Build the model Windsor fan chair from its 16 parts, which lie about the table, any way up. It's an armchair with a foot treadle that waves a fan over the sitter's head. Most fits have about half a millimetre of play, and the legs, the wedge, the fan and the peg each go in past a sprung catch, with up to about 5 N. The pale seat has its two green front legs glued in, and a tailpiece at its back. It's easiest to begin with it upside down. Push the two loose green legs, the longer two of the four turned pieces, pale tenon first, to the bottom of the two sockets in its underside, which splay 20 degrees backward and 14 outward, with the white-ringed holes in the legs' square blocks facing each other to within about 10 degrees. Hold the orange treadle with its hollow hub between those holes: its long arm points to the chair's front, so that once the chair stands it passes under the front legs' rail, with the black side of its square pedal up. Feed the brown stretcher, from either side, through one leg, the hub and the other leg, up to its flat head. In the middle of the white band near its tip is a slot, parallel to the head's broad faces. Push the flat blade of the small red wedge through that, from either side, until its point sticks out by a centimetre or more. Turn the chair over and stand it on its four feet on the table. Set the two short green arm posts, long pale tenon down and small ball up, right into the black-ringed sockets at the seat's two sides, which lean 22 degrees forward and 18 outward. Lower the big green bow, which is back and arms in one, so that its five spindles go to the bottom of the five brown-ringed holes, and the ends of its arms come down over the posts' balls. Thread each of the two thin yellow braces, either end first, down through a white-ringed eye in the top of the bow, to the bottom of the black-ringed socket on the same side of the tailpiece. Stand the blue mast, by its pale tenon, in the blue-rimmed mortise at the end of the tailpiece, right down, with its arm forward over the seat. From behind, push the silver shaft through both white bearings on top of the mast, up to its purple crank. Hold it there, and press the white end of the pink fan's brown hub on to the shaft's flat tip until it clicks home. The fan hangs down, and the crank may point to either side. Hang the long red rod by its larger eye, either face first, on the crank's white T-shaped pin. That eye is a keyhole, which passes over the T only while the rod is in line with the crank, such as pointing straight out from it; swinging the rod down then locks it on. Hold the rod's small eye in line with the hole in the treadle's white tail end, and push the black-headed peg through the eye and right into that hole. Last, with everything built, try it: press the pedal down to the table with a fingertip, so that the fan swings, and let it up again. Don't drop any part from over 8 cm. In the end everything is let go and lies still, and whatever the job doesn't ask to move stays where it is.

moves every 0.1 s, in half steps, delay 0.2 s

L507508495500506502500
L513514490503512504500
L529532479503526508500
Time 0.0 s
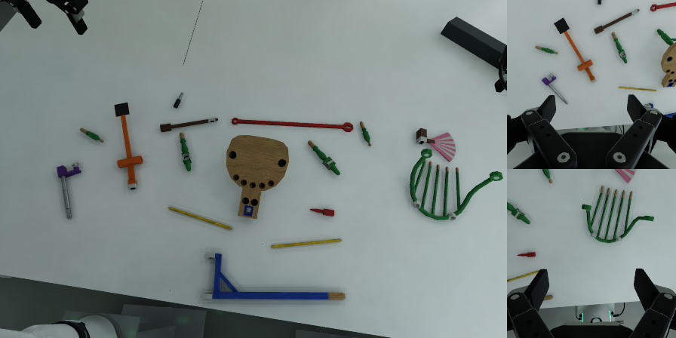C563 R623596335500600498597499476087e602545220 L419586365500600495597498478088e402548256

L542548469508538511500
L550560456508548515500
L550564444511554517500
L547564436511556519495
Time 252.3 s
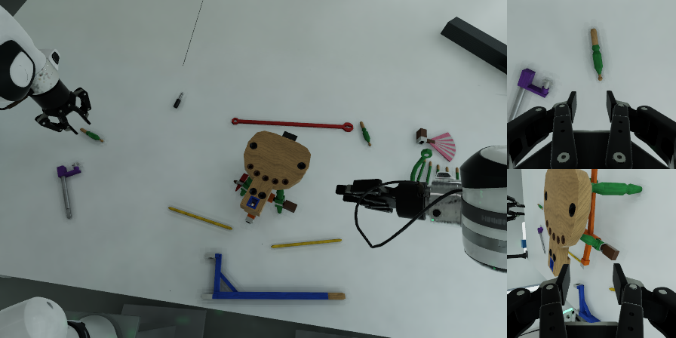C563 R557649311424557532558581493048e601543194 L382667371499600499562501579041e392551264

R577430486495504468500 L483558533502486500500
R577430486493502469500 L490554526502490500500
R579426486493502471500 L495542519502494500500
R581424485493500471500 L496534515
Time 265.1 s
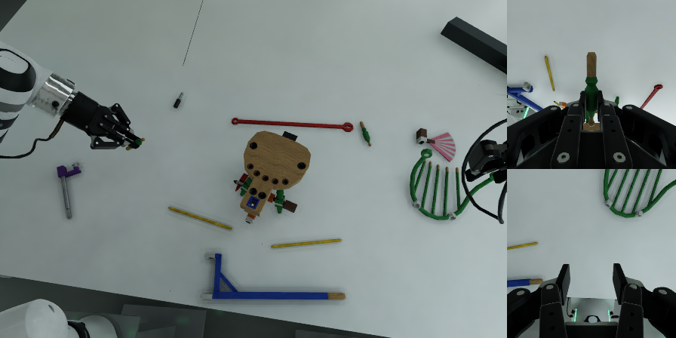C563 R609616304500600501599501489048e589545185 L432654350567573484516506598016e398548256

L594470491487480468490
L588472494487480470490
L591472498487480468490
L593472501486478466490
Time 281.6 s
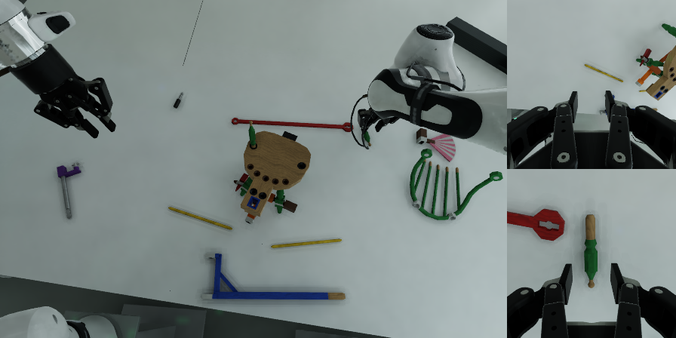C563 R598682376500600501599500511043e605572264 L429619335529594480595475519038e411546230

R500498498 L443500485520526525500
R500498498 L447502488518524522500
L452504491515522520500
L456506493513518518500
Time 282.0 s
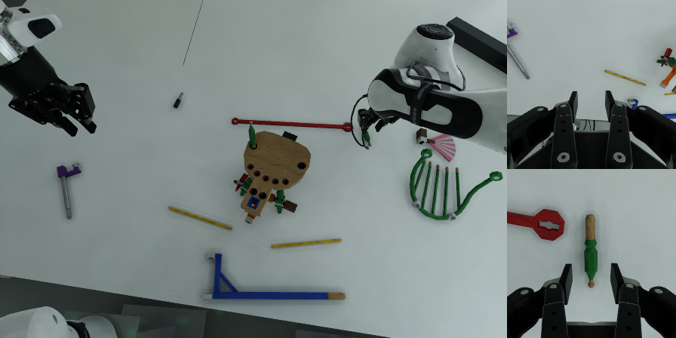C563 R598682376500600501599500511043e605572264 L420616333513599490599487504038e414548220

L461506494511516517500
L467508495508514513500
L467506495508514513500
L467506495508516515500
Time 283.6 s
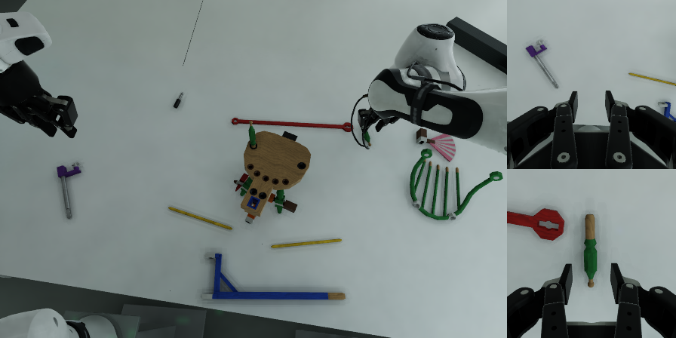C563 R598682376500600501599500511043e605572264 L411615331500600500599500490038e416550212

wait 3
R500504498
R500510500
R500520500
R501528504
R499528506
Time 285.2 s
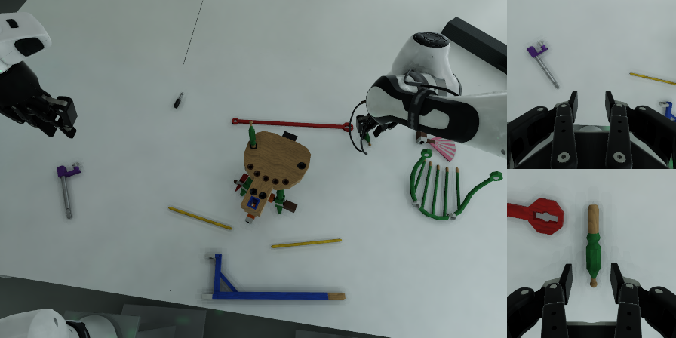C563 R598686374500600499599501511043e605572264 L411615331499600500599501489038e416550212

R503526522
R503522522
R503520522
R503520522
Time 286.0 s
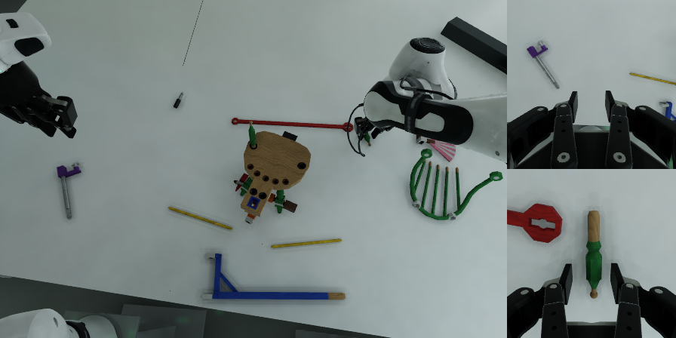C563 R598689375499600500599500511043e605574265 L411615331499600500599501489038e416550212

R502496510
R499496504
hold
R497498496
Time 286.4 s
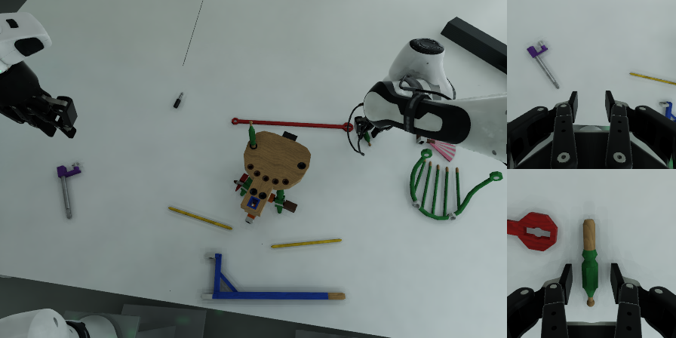C563 R598690377499600501599500511043e606575266 L411615331499600500599501489038e416550212

R499500494
R499500494
R501500494
R501500496
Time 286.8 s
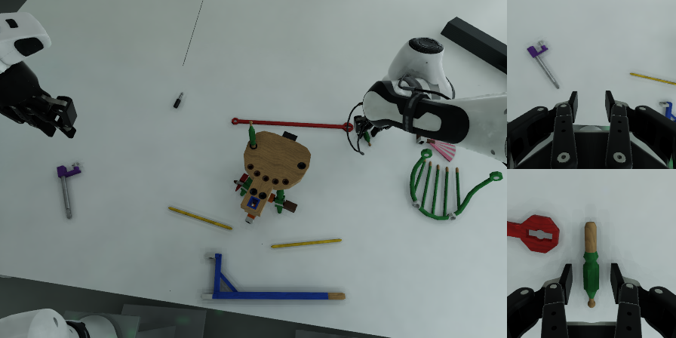C563 R598690377500600502599500511043e605575267 L411615331499600500599501489038e416550212

R501498496
hold
R500498498498500500460
R500498500500498500460
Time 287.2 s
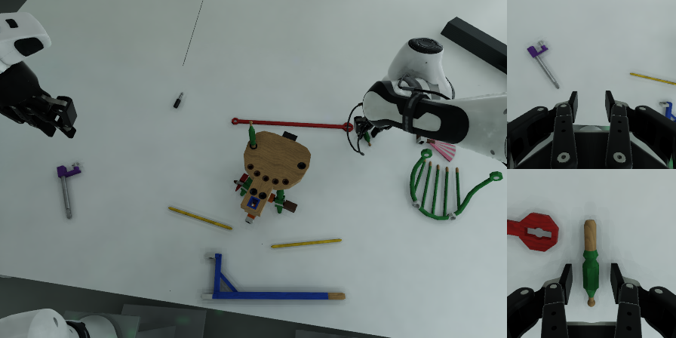C563 R598690376500600501599500511043e605575267 L411615331499600500599501489038e416550212

R498498500500498500460
R498498500500498500473
R498500500500498500484
R500500500500500500484
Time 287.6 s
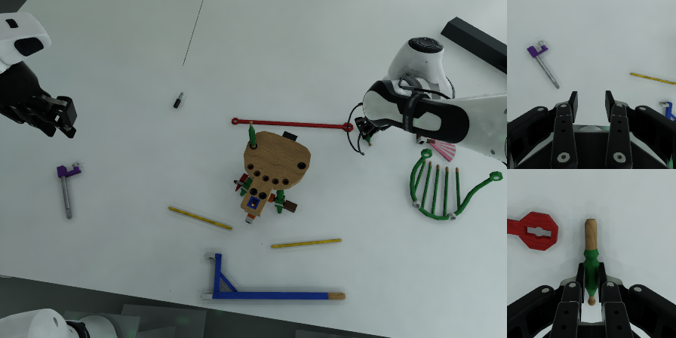C563 R598690376500600501599500511015e605575267 L411615331499600500599501489038e416550212

R500500500500500500484
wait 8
R500492500
R500484500
R497464496500496500490
R495446493498492498490
R483432482495480495490
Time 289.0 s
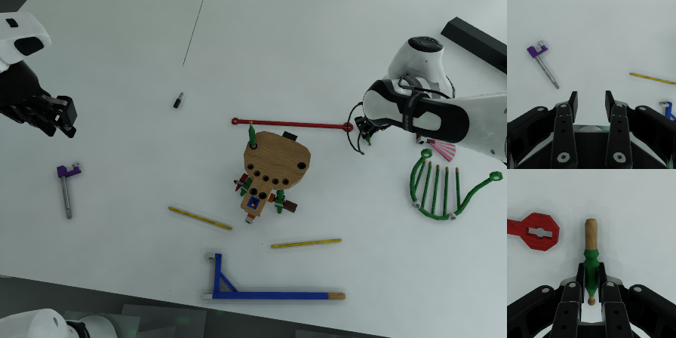C563 R598689377500600501599500511015e605575266 L411615331499600500599501489038e416550212

R472424474493470491490
R460424466490460487490
R453428459490454485490
R453434457487452484490
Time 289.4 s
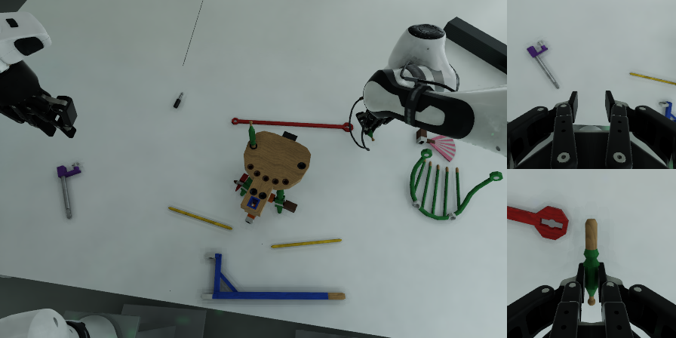C563 R597682376503600498598497520015e604573265 L411615331499600500599501489038e416550212

R455438457487450482490
R457440456487450482490
R457440456487448482490
R457442456487448480490
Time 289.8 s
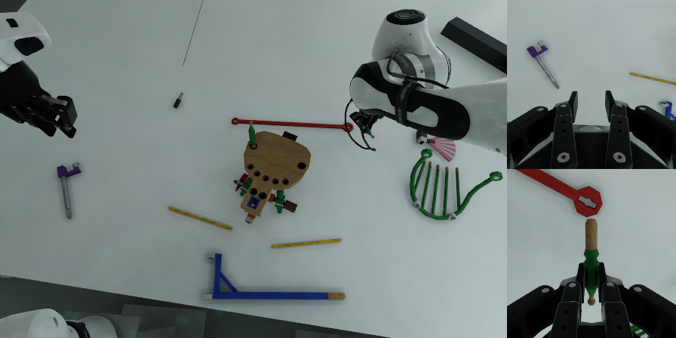C563 R590673371514599494590490543015e599570262 L411615331499600500599501489038e416550212

R457442456487450480490
R457444456488450478490
R457446456488450478490
R456448454488450478490
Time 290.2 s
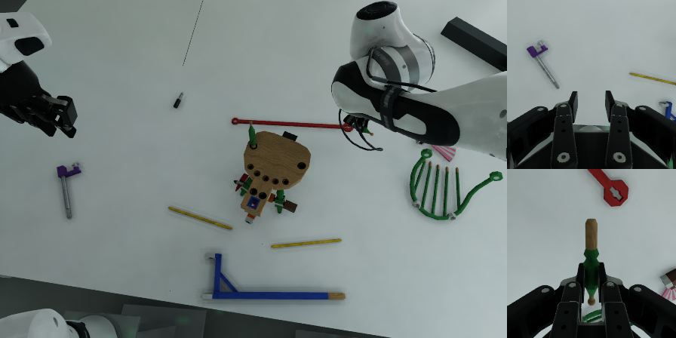C563 R584666366524597492577486562015e595567260 L411615331499600500599501489038e416550212

R458452450486450478490
R459454448488450476490
R461456445488450476490
R461458443488450474490
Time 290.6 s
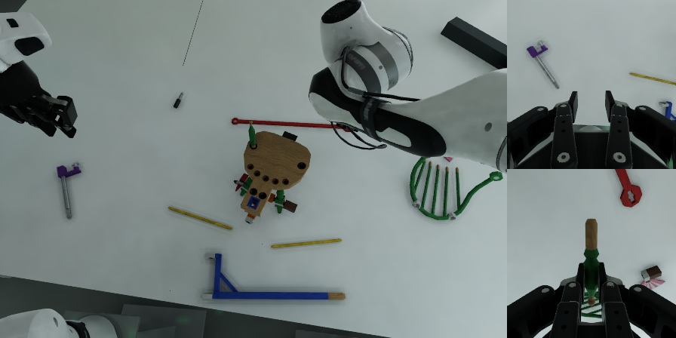C563 R576658362539592495556481581015e590565256 L411615331499600500599501489038e416550212

R460458441488450474490
R460458441489450471490
R460460441489450469490
R462462441489450469490
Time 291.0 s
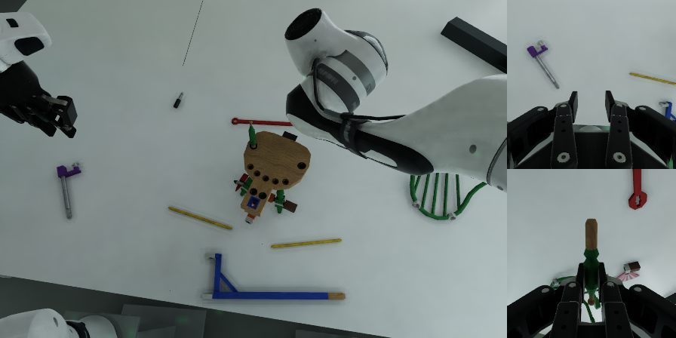C563 R571653357550587500535480591015e586563253 L411615331499600500599501489038e416550212

R462464441489450469490
R463466443491452467490
R465468443492452465490
R462468441492452465490
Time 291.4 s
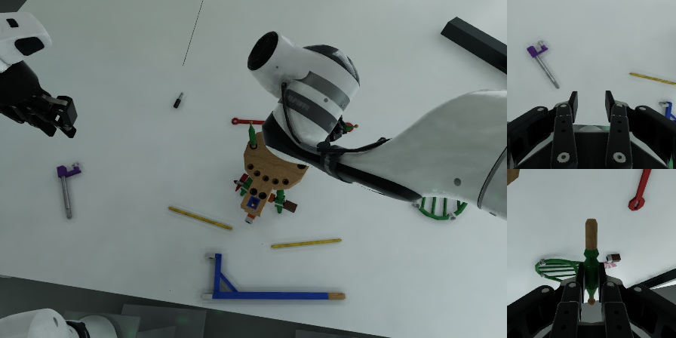C563 R563647352563577511507481598015e582560248 L411615331499600500599501489038e416550212

R462470441492452465490
R462472441494454462490
R464472441494454462490
R467478443496458462490
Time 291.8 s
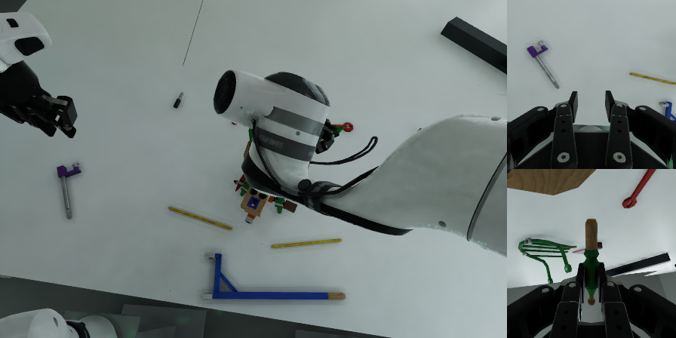C563 R555642346572566524482484597015e579558244 L411615331499600500599501489038e416550212

R469482446497462466490
R478488453498468472490
R486496462497476478490
R493502467496482485490
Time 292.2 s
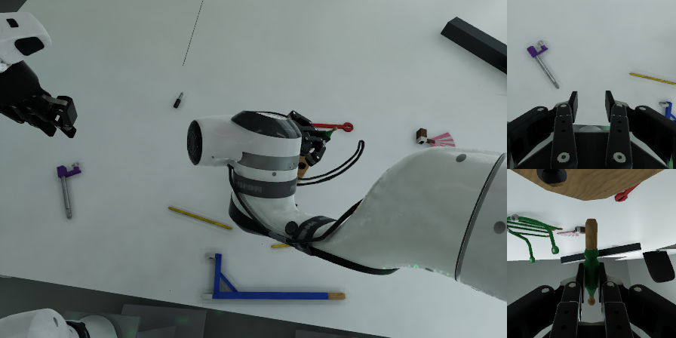C563 R549639341576553537463489592015e576556240 L411615331499600500599501489038e416550212

R498506472496486488490
R496508474496486488490
R498506476496488490490
R498510476497490492490
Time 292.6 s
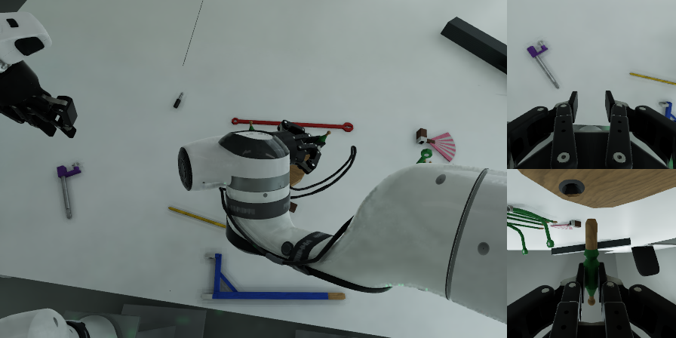C563 R546640339577548543456491589015e575556239 L411615331499600500599501489038e416550212

R497512478497492494490
R499514480497494496490
R499512482497494496490
R501510484497494496490
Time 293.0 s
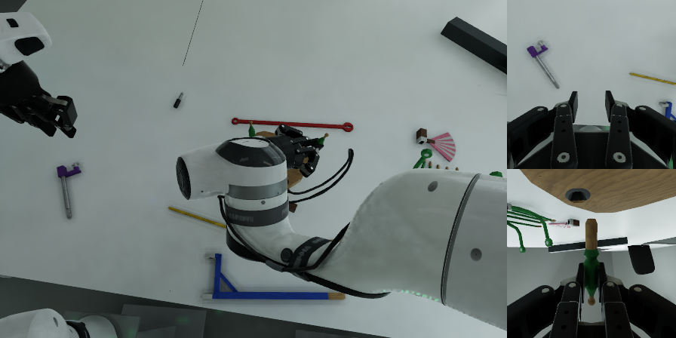C563 R545641338577547544454493588015e575556238 L411615331499600500599501489038e416550212

R502510486497496496490
R502508486497496496490
R502508486497496496490
R500508486497494496490
R500508488
R502504489
R503500495
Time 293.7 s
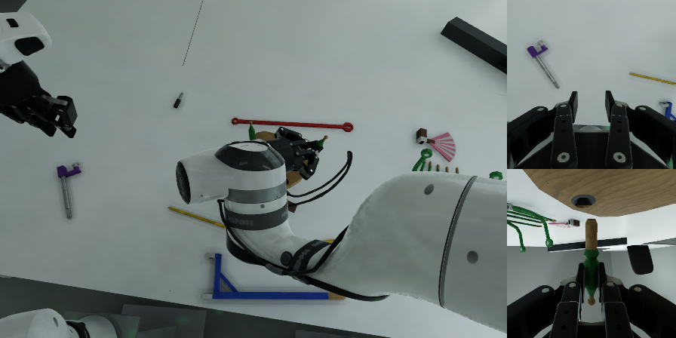C563 R545642336577546545452494588015e574556238 L411615331499600500599501489038e416550212

R504496499
R504492501
R504494501
R502496500
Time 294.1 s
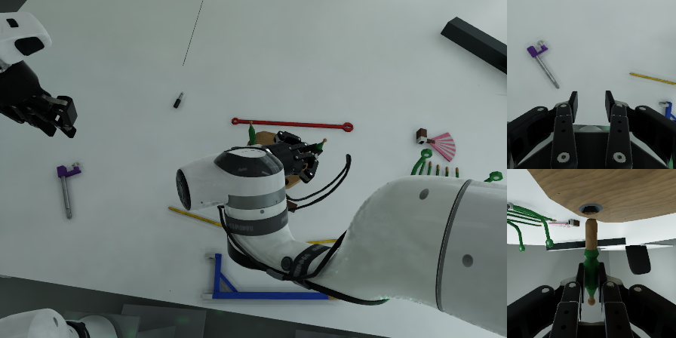C563 R545643335577545546451495587015e574556238 L411615331499600500599501489038e416550212

R502498500
hold
R498504500
R498504500
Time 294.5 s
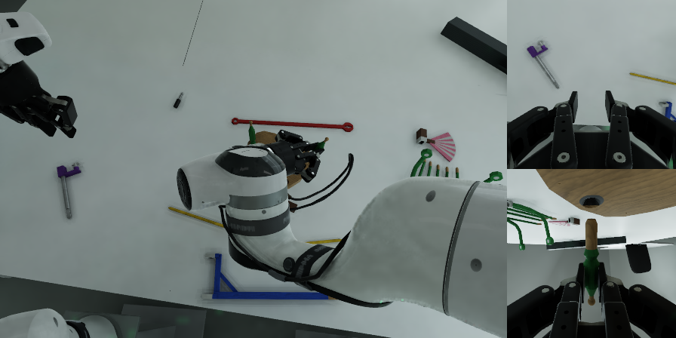C563 R545642335577545546451495587015e575555237 L411615331499600500599501489038e416550212

R498504500
hold
hold
hold
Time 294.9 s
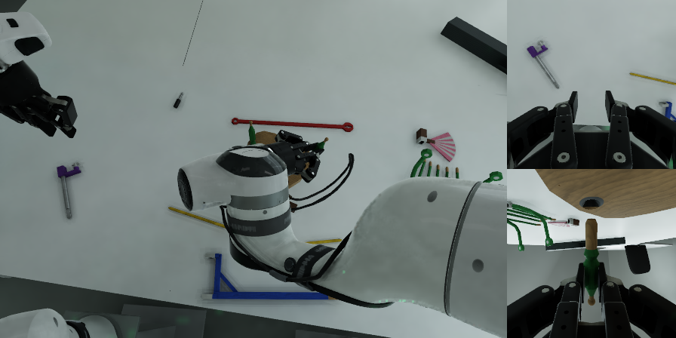C563 R545642335576545546451495587015e575555237 L411615331499600500599501489038e416550212

R498504500
R496506499
R494512499
R491516497
R493516497
R492518499
R492518499
R492518501
R490518502500502502490
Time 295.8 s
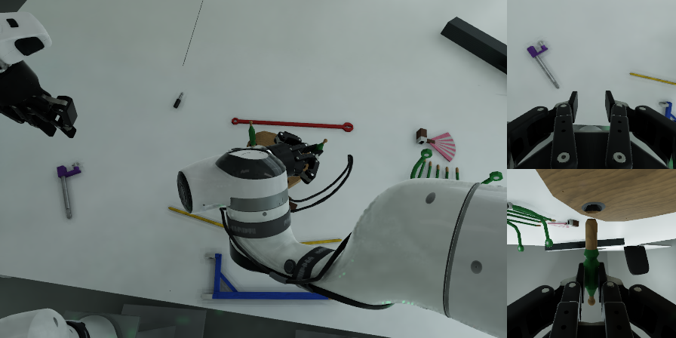C563 R545643335576545546450495587015e575555237 L411615331499600500599501489038e416550212

R492518501
R492516501
R492516501
R492514501
R494514501
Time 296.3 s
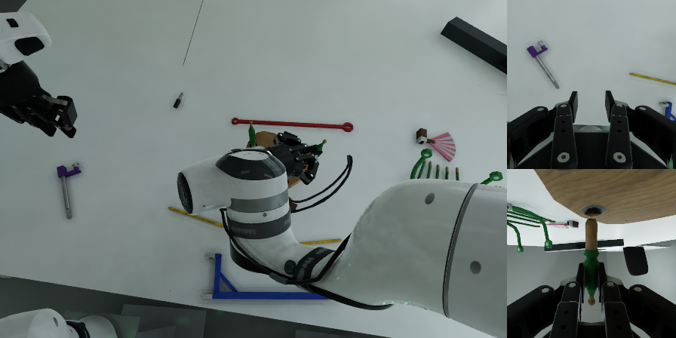C563 R545643335576546547450495586015e575555237 L411615331499600500599501489038e416550212

R494514501
R494514501
R492510501
R492504503
R494498503
R496496503
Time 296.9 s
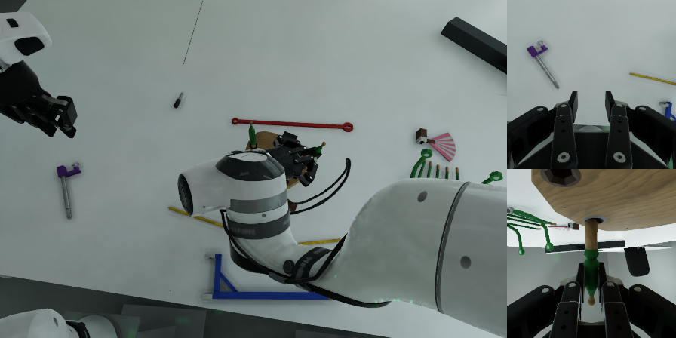C563 R545645334576546546450495587015e575556238 L411615331499600500599501490038e416550212

R500496502
R502496500
R502496500
R504496497
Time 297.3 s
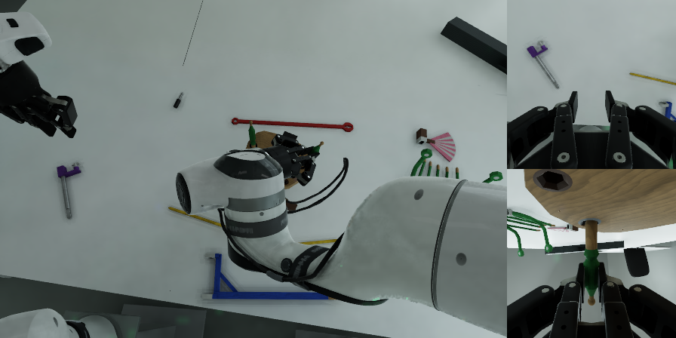C563 R543645335575547546450494587015e574556238 L411615331499600500599501490038e416550212

R504498497
hold
hold
R500502498
R498506498
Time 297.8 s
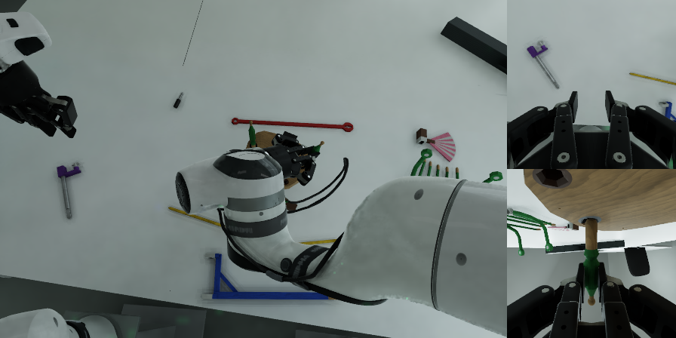C563 R544645335576546546451494587015e574556239 L411615331499600500599501490038e416550212

R496510499
R495514497
R493516497
R494516499
R491516497
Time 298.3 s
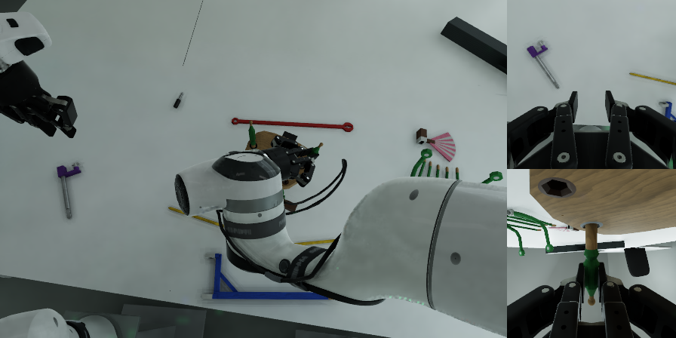C563 R543646334576546546451495587015e574557239 L411615331499600500599501490038e416550212

R491516497
R492516499
R494516499
R494516499
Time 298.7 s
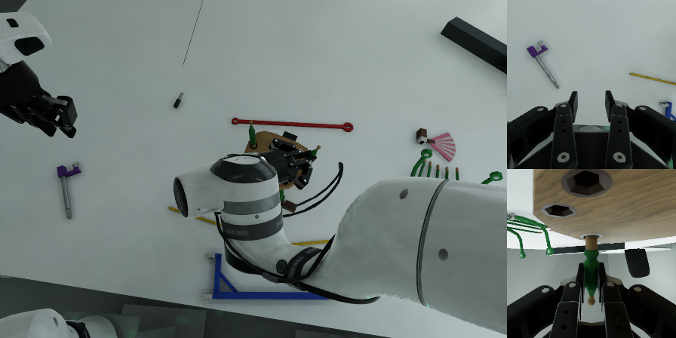C563 R542649334576546546451495587015e573557240 L411615331499600500599501490038e416550212

R494514499
R494514499
R492516499
R492518499
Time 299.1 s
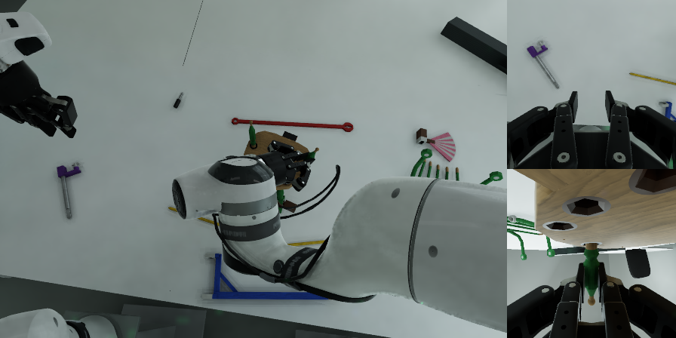C563 R541650333576546545451495587015e572558241 L411615331499600500599501490038e416550212

R492518499
R492518499
R492518499
R492518499
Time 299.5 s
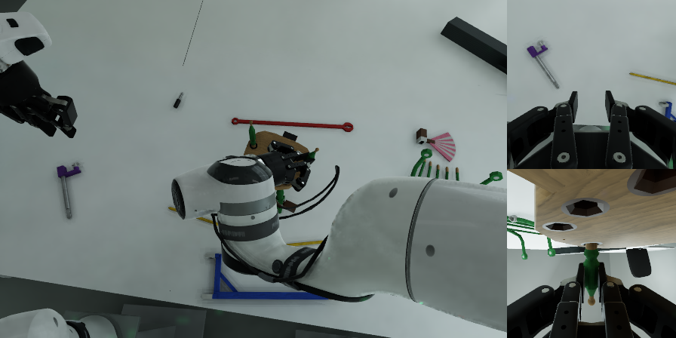C563 R541650333577546545452495587015e572558241 L411615331499600500599501490038e416550212

R492518499
R492518499
R492518499
R492518499
R496508501
R500500500500500500490
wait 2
R500500500500500500514
R500500500500500500512
R500500500500500500512
R500500500500500500505
hold
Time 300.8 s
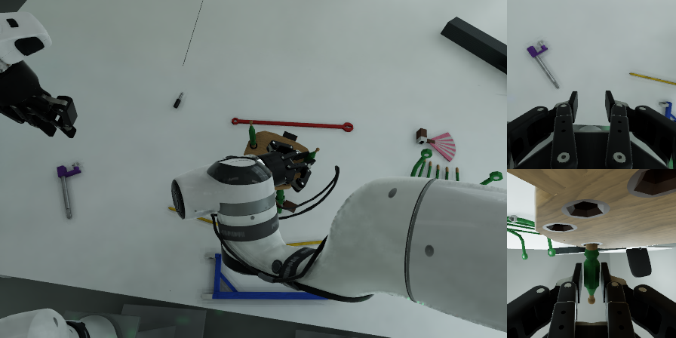C563 R541650333577546545452495587022e572559241 L411615331499600500599501490038e416550212

R502496502
R502494502
R502496502
R502496502
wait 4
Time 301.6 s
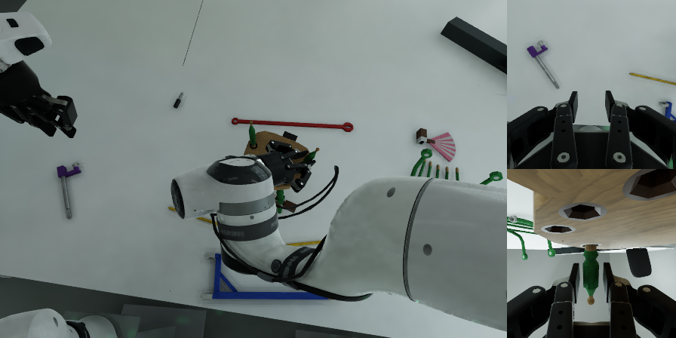C563 R541650333577546545452495587027e572559241 L411615331499600500599501490038e416550212

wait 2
R497496496
R493494495
R480486487
R467480481
R464474465498502502500
R466472453497506507500
R500480437496516515500
R535486430496526523500
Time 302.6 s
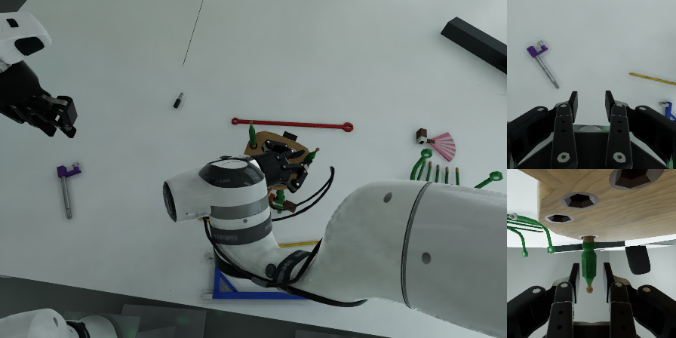C563 R539648332577545546452494587027e571559240 L411615331499600500599501490038e416550212

R544486442497522521500
R567490447499526522500
R580498445500528526500
R575506450500524524500
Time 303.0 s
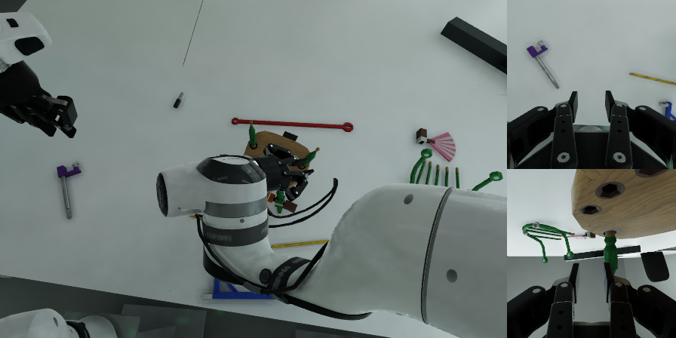C563 R539645325578552536462492592027e572556237 L411615331499600500599501490038e416550212

R581510451502528528500
R587510450505532532500
R572510456504526526500
R578510457506528527500
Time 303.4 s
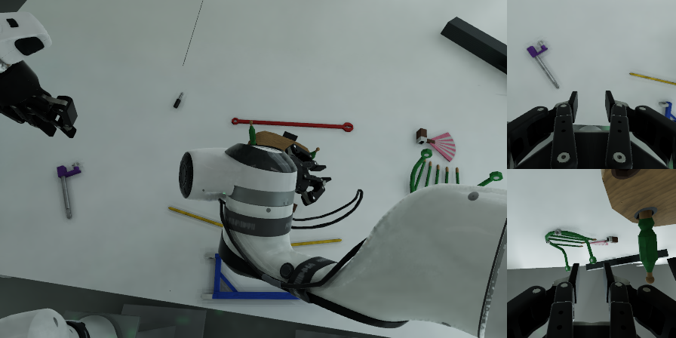C563 R549646319576560524478489597027e578552233 L411615331499600500599501490038e416550212

R582512455509534531500
R588516454512540535500
R596516456512544535500
R597516460514544534495
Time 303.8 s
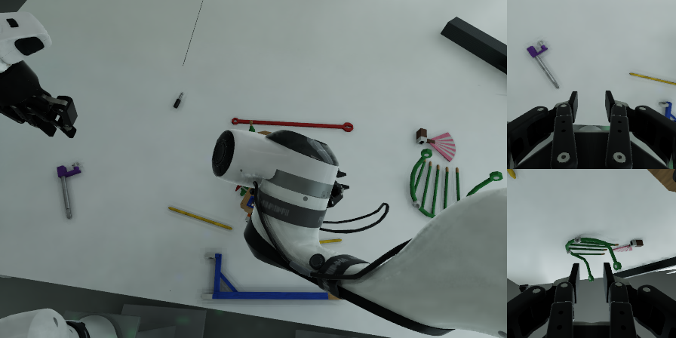C563 R560647315572568513496485599027e583548227 L411615331499600500599501490038e416550212

R593518463516546534495
R588520466517546534495
R584520468517546534500
R581522473519546531500
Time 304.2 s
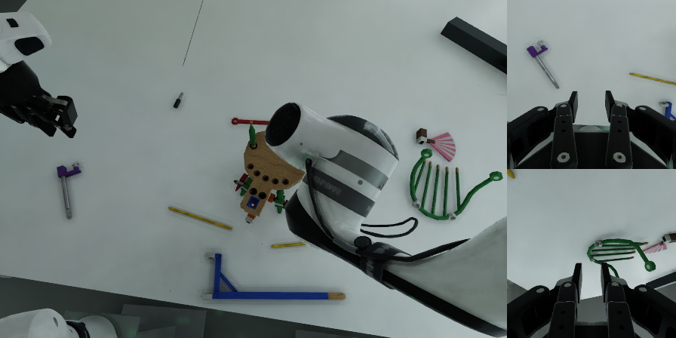C563 R573650312563578501522481596022e589546220 L411615331499600500599501490038e416550212

R579522475519548531500
R576522480521548529500
R574522484523550529500
R571524489522550527500
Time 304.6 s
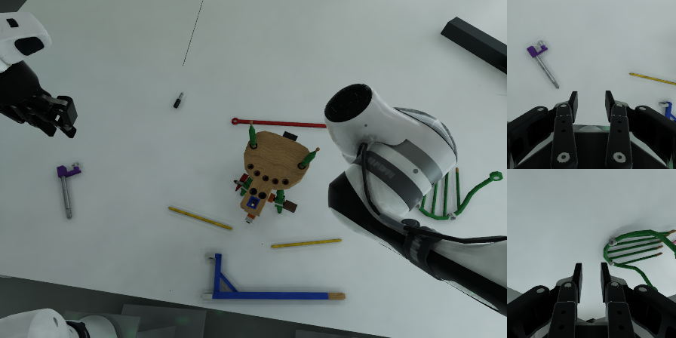C563 R586653311551586493547479586022e593544215 L411615331499600500599501490038e416550212

R569524491522550527500
R568524495524550525500
R566524498524550525500
R565524502526550524500
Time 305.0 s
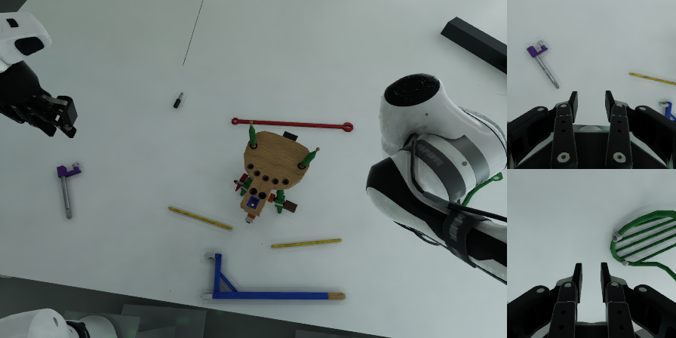C563 R598656312538592490570479569022e596544212 L411615331499600500599501490038e416550212

R563524502526550522500
R562524506526552522500
R560524509525552520500
R559526515525552520500
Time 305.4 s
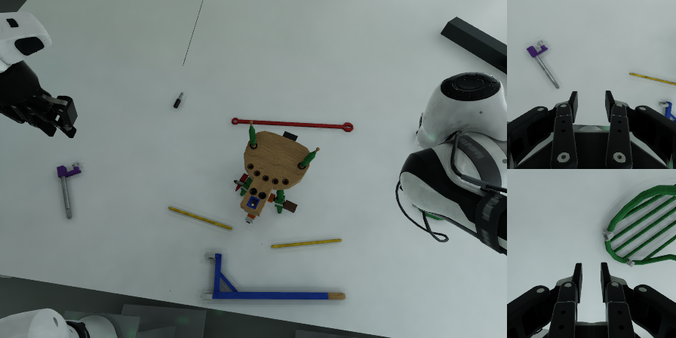C563 R608660314528596491585480549022e598544212 L411615331499600500599501490038e416550212

R560528519525552518500
R561532525525552518500
R561538529525552518500
R560542535525554516500
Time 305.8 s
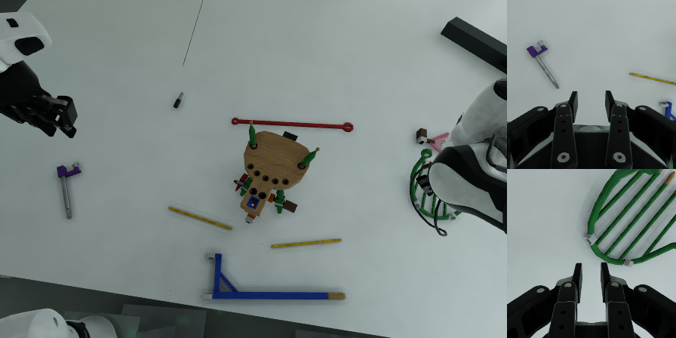C563 R619663317517598497597484520022e600544213 L411615331499600500599501490038e416550212

R561544539525554514500
R561544543525554514500
R562544545525554514500
R558544546522548513500
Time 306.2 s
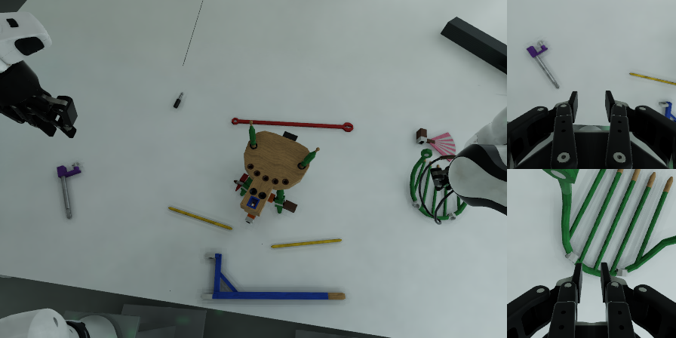C563 R629667322511599505599490493022e603544216 L411615331499600500599501490038e416550212

R552540544520542509500
R541534544515534508500
R529532540513526506500
R519530533509518505500
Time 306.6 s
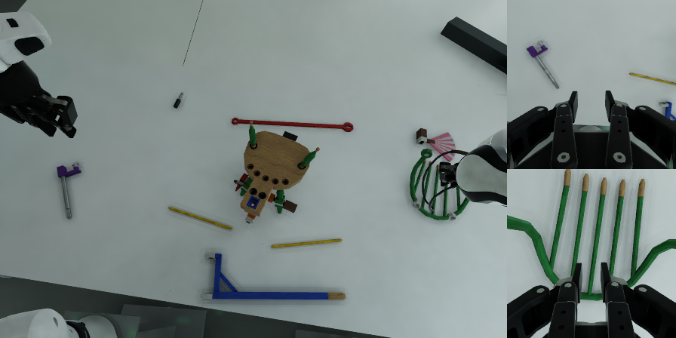C563 R637672326508599511596496472022e605546222 L411615331499600500599501490038e416550212

R515528528509512503500
R514526524507510503500
R514522522507508503500
R511516519507508503500
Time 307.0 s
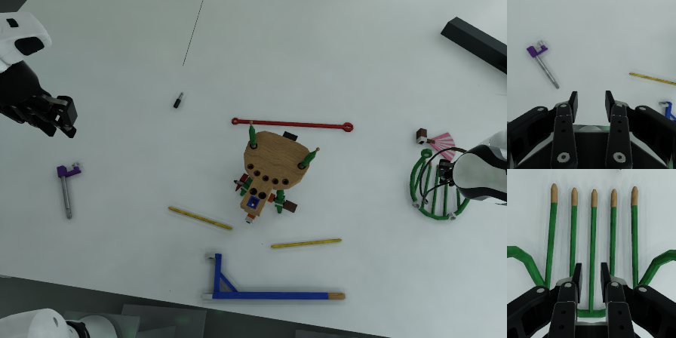C563 R640677330507599514593499462022e606547227 L411615331499600500599501490038e416550212

R511516517506506501500
R508516515504504501500
R508518515504504501500
R508514515504504501500
